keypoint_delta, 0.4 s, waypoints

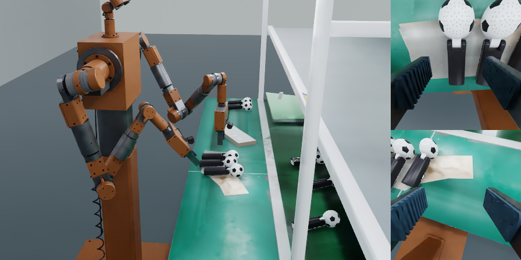R -4 727 1668, 63 76 14, 21 0 -98, 64. L 117 761 1961, 0 100 0, -16 0 -99, 58. Camera 875, 0 34 94, 100 0 0

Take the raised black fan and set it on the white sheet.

done
